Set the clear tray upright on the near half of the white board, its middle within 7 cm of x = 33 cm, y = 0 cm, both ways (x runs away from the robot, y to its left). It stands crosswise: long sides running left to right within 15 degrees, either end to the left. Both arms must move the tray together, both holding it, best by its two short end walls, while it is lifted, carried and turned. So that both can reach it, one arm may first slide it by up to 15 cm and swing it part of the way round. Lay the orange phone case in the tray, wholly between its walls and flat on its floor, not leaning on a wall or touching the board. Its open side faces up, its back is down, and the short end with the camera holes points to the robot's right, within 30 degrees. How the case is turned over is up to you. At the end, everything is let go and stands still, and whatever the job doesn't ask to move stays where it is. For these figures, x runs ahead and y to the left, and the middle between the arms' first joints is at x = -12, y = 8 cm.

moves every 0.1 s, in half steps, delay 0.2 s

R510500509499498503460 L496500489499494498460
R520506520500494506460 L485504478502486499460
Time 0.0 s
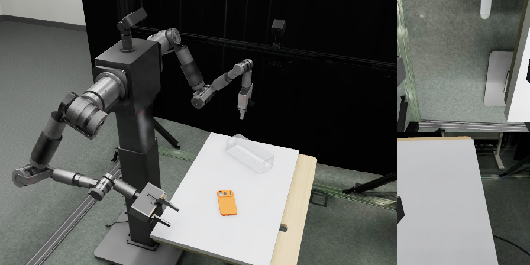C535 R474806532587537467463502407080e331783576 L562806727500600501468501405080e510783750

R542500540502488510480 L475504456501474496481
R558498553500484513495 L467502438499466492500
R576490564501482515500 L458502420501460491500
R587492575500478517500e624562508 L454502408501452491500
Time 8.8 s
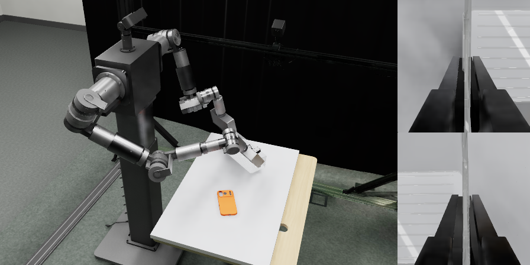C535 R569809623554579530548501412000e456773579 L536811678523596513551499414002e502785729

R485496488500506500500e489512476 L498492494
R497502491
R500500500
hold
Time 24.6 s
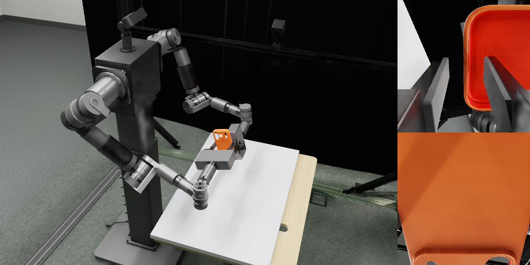C535 R528766604535500594410526533075e444781586 L533786602466501406474404508015e504784732

L499498498500500500495e509496507
L499498498500500500495e509496507
L500502500501500497495
L500500500500500500496
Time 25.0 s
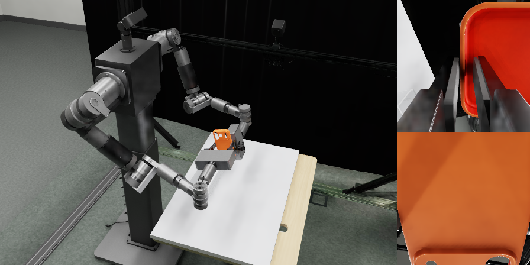C535 R528765604535500594410527533075e444781586 L532785601466501406474404508002e505784732

hold
hold
hold
R500500500500500500514
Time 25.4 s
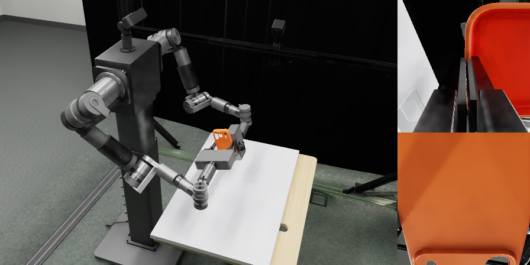C535 R528766605535500594410527533075e444781586 L532786601466501406474404508001e505784733

R500500500500500500505 L500500500500500500505
hold
hold
hold
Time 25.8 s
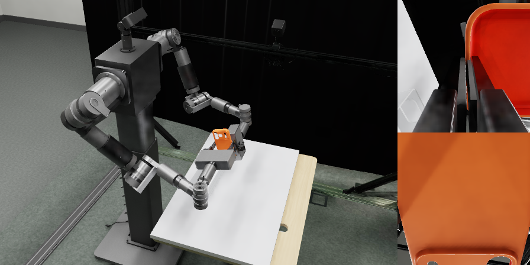C535 R528766604535500594410527533079e444781585 L532786601466501406474404508001e505784733

hold
R499500496
R497500492
R488500468 L499502503502500499500
R480500445e490514450 L497502503506500498500
R474502418e487514428 L494506513518498496500e526496544
R465506398 L490512521527496492500e536492559
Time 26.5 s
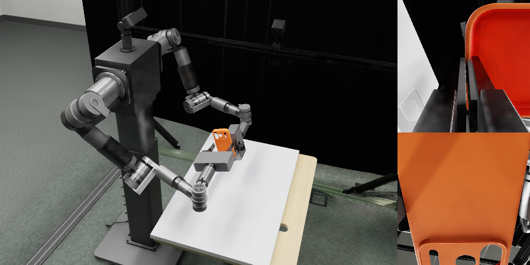C535 R525765598534499594410527533079e443782580 L532785602466503406473404507001e507783736

R467502397 L485522535542496487500
R470500405 L482522543552496485500
R481502437 L480520545555498480500
R490502465 L482520545557496481500
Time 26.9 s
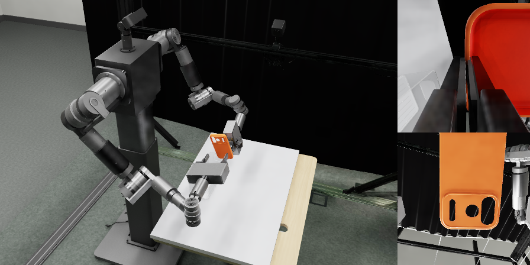C535 R517766579534500594409526533079e441783568 L529789608471533410469408476001e515779744

R495500485 L482516543557496481500e538458469
R501500496e491504486 L483510540555496482500e524462442
Re491506488 L478506533552496485500
L478508533554496485500
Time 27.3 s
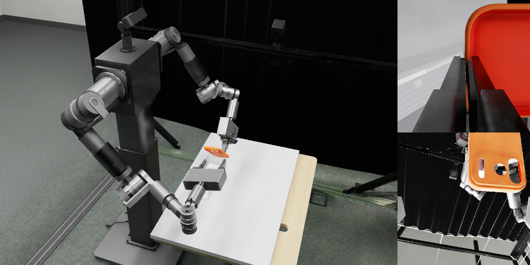C535 R517766574535500594410527534079e441783562 L526796619481573434461433437001e525769741

L481508537556496484500e496462401
L481508535553496483500e476472392
L473512525546496487500
L477518523545498488500
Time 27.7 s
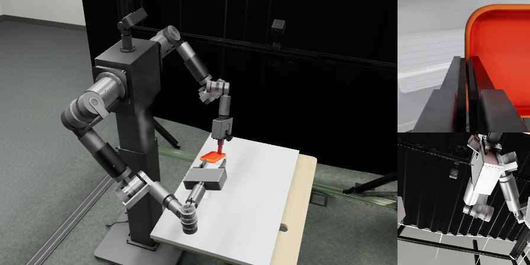C535 R516766574535500594410527533079e440783561 L522799629493595471460471413001e526760724

L485524518533498492500e465494438
L489528510521498494500e459516457
Re492504490 L486528503509498501500
Re492504490 L493522498
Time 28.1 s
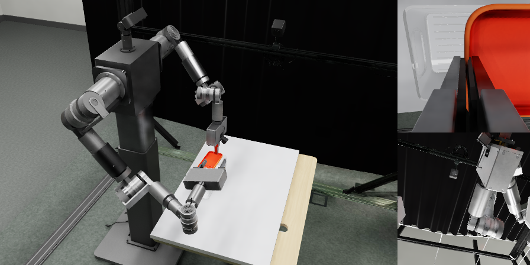C535 R516766574535500594410527533079e440783561 L520804634501600497461497408001e522757711

L498512501
L498504501e487510494
Le487510494
L495502498
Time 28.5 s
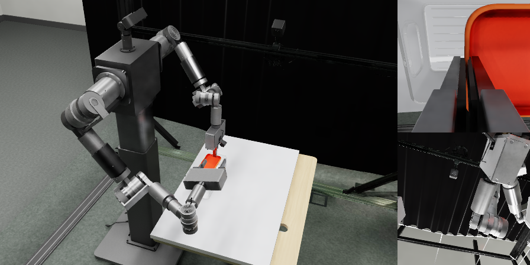C535 R516766574535500594409526533079e439784560 L519807634501600497461498408001e519759709

hold
hold
hold
L500502500
